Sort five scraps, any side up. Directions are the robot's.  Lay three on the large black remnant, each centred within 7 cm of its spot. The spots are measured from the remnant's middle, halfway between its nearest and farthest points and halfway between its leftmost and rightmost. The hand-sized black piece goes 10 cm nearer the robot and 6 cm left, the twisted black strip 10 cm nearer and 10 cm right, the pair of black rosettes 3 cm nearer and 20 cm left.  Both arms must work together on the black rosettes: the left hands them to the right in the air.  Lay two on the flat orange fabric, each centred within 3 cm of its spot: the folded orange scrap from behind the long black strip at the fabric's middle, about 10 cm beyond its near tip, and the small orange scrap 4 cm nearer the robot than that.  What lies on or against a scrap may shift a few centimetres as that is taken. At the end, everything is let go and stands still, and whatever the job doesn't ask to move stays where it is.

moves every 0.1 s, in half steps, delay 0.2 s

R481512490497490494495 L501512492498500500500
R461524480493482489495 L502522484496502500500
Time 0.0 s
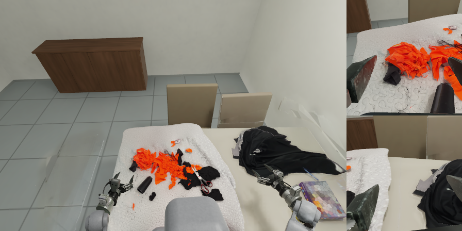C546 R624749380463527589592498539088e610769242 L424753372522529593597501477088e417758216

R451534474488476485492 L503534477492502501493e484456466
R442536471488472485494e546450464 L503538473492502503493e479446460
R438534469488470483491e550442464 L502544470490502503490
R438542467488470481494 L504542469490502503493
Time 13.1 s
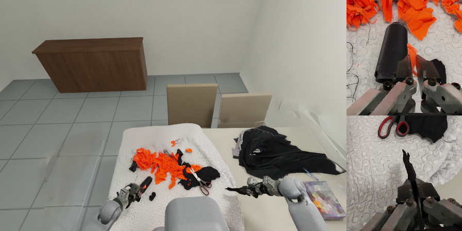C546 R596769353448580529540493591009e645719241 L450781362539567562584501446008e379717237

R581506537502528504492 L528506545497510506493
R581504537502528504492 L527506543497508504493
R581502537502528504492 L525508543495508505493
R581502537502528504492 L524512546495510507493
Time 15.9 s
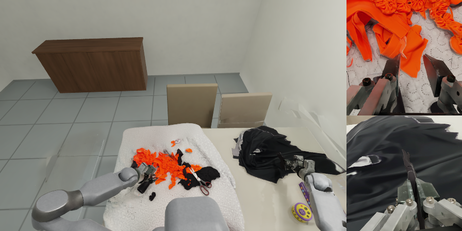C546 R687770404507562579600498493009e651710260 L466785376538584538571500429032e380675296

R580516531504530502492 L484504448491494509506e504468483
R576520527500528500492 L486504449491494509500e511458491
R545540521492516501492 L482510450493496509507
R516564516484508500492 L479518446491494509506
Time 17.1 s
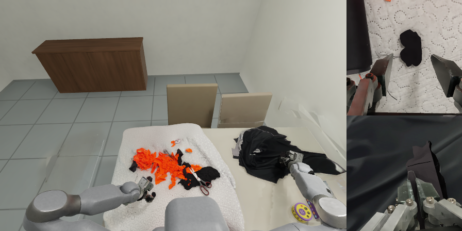C546 R692790417519570568596501471009e648690293 L457794349520595526579500438049e385662294

R471514510496498502516 Le513484510
R490506501498500500516 Le513484510
R502502498500500500514
R500500500500500500505
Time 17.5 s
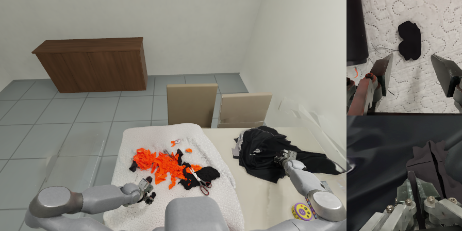C546 R686793419518573566596501472019e647689297 L456795348519595525579500439049e387660296

hold
hold
hold
R500482500
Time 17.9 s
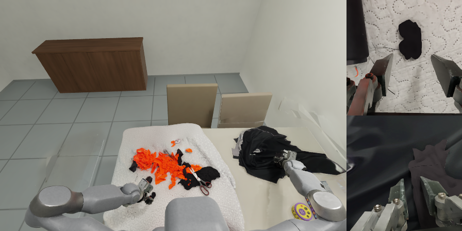C546 R686794419518573566596501472023e647689296 L456795348519595525579500439049e387659296

R500468500
R502462502
R500476500 Le516482512
R502482500 Le518480514
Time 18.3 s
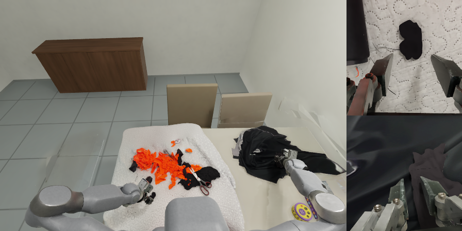C546 R686789419518573565596501472023e647689294 L456795348519595525579500439049e388658297

R500484498
R502482498
R502484498
R502486498
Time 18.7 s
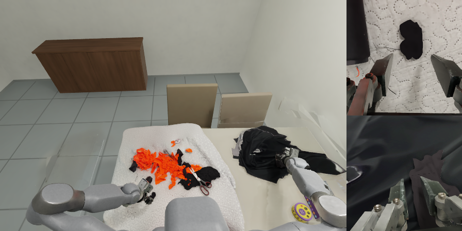C546 R686785419518573566596501472023e648688292 L456795348519595525579500439049e390656298

R502486498 Le513486510
R500488498 Le513486509
R502492500
hold
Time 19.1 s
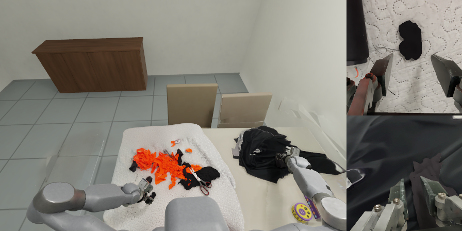C546 R686783419518573566596501472023e648688291 L456795348519595525579500439049e390656299

hold
hold
L502506502
L504512503
L502512504500502500500
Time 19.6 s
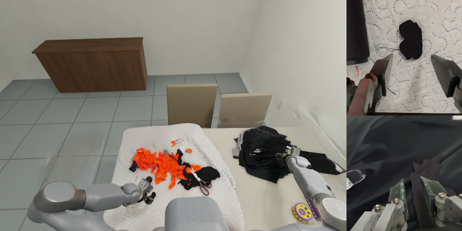C546 R686782419518573566596501472023e648688290 L456796348519595525579500439049e391655299

L503510506
L505512507
L505512505500502500500
L502512504
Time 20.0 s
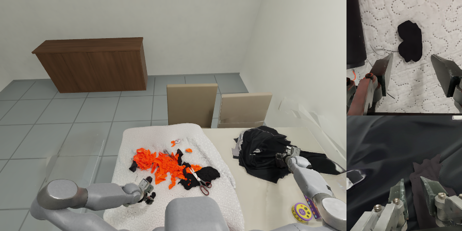C546 R686782419518573566596501472023e648688290 L457798348520595525579500438049e392656302

L500514504
L500512504
L500512504
L500510504
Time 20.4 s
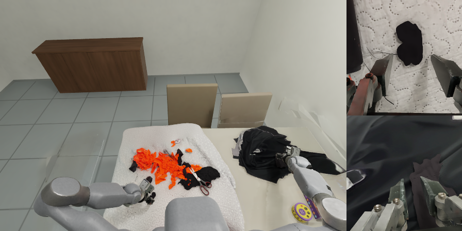C546 R686782419518573566596501472023e648688290 L457800349520595524578500438049e392658304

L500510502
L500510502
L500510502
L498510502
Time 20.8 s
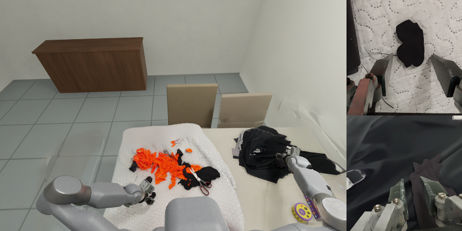C546 R686782419518573566596501472023e648688290 L458802349520595525578500438049e392659306

L500500500
L500500500
hold
hold
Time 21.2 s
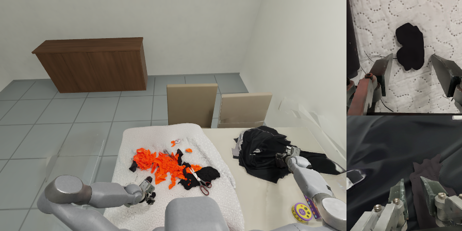C546 R686782419518573565596501472023e648688290 L458802349520595525578500438050e392659307

L500502500502500500460
L500502500502500500460
L502502496500500500460
L500500496498500500472
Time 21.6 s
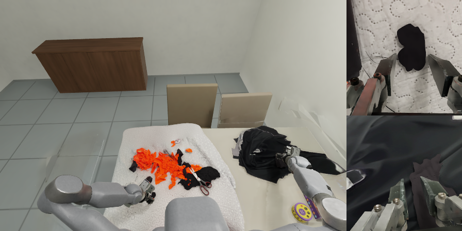C546 R686782419518573565596501472023e648688290 L458802350520595526578501438030e393659307

L500500496500500500472
L500500498500502500472
L500486500
L500470500
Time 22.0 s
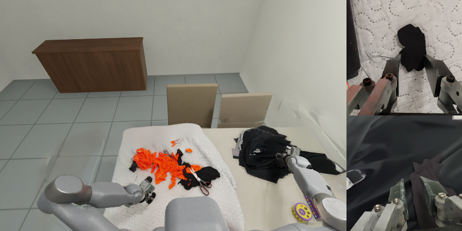C546 R686782419518573565596501472023e648688290 L458802350520595525578500437029e392659306

L501440506
L501422506
L501424508
L501436508
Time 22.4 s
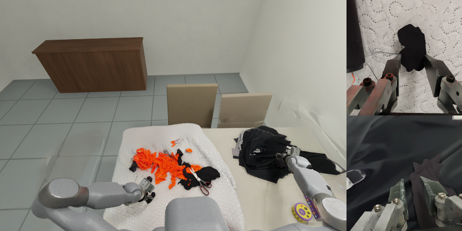C546 R686782419518573565596501472023e648688290 L458793349520595524578500437029e392654300

L501464506
L501486506e507486491
Le506492501
hold
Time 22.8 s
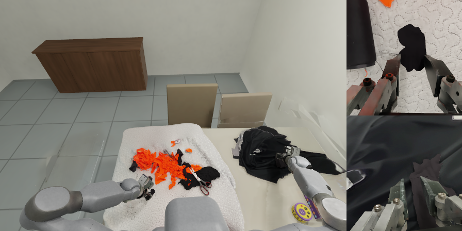C546 R686782419518573565596501472023e648688290 L458785349520595525578500437029e392649293

L500496504
L500496504
hold
hold
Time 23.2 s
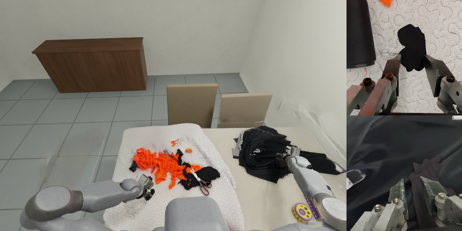C546 R686782419518573565596501472023e649688289 L458785349520595525578500437029e393648292

hold
R483488492500488500500 L514490502502506496490
R466478484500476500500 L527482503503514492490
R441476477502472504500 L539478507505516491490
R424480473502470504500 L548480510505516491490e518484512
R416484472502474504506 L553484508503518492490e525482523
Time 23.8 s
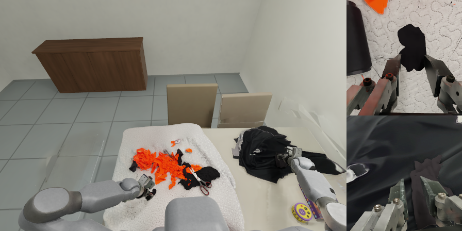C546 R683779416511574567599499485023e650692283 L463782349526593525573498432029e393648292

R414484474503478506506 L549490506503516494490
R411480478505476505506 L551492508503514494490
R413480478504476503500 L555494508503514494490
R415482476504474503500 L555494508503512494490
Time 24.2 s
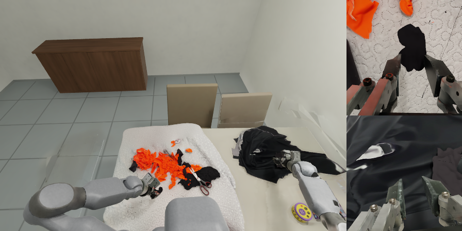C546 R670778408499574567600500501029e652702271 L473780351534591523564496424029e396646297

R415482476504472503500 L555496508501512494490
R418484471504472503500 L555496508501514494490
R418488469502472504500 L555496508503516492490
R420488469502472502506e497498474 L555498508505516491490e508518533
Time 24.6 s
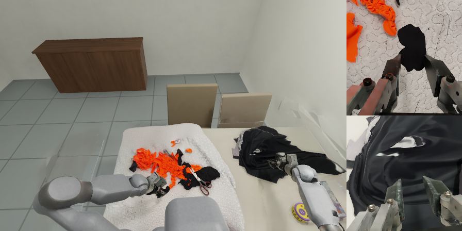C546 R656776403486573567598501519030e651710262 L484779352540589521557494418029e399647303

R422488469502472500506e499490478 L555498508503516492490
R421492465500470500506 L557498507503516492490
R421492465500470502500 L556496510503514494490
R422490467502472502500 L555498506503514494490
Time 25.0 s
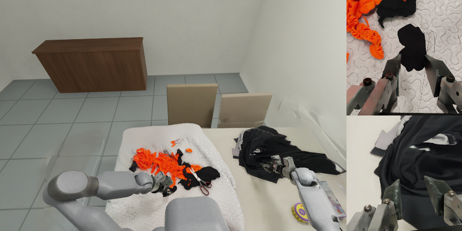C546 R642774396473573563593502537036e650712258 L496778353548586519547493412029e402649310

R422488467502472500500 L555496508503516492490e514518535
R420488467502472500500 L555498508503516492490e512522533
R420488467502470502500 L556496510503514492490
R419490465502470502506e501486492 L555496508503516492490
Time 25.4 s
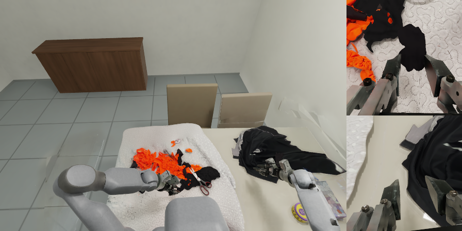C546 R629773389462572557584502554037e650712255 L507778354554583515536493407029e407652317

R423490465502472500506e501484494 L556496510503516492490
R421490463500470500506 L556496510503514492490
R419490463502470500500 L556496510503514492490
R419490465502470500500 L555498508503516492490
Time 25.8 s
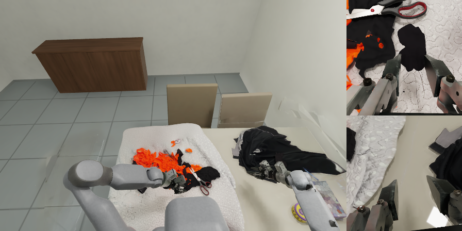C546 R616771382451572550573502569042e650711253 L518777355560580510525493404029e411654324

R419490463502470500500 L556498510503516492490
R421490465502470500500 L556496510503516494490
R419488465502470502500 L556496510505514493490
R419488463502470500506 L556496510505514491490e522528530
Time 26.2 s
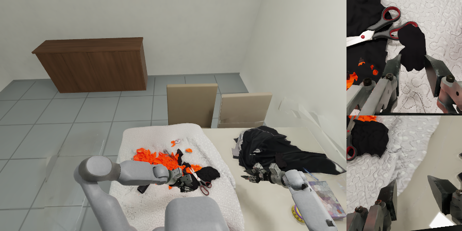C546 R603770376443571540559502581044e650710254 L529776356565576504514494401029e417658330

R421492461500470500506 L555496508503516492490e520532530
R419490461500470500506 L557496509503514492490
R421492461502470500500 L558494511503514492490
R423492459502470500500 L554496510503514492490
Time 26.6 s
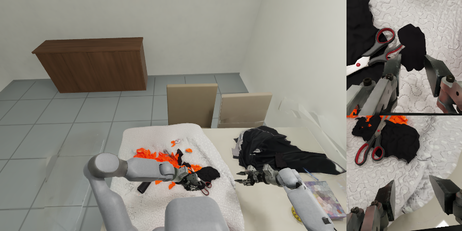C546 R590768369436571529543501590049e651708256 L540775357569572499503496400029e423662335

R429494462500472500500 L548496512503512492490
R446494472500480500500 L535498508501508494490
R455496475500484500505 L527498507502508496490e504528514
R457496477500484502505 L525498505502506498490e499528512
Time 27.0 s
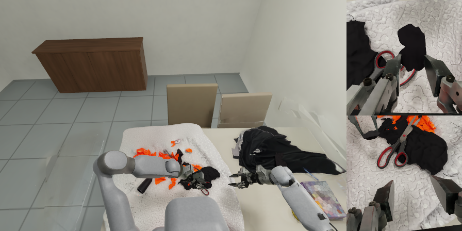C546 R579767364432571520528501596050e651706260 L549775358572569494494498400029e428665340

R459496477500484502500 L523496507502504496490
R465498480500488500500 L519496506
R470498481500490500500 L515500504500504498490
R472498483500490500500 L514500502
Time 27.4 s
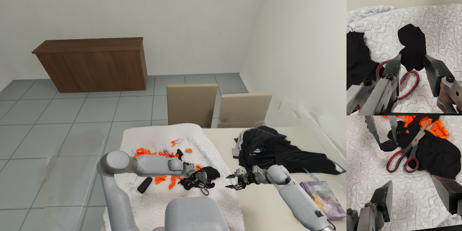C546 R574767361431571515521501598055e652705262 L553775358573568492490499401029e429669342

R474498485500490500500 L513498505502502498490e495524507
R472496483500490500500 L512498503502504498490e491526507
R472496483500490502500 L512498503
R476498485500492502500 L509498505
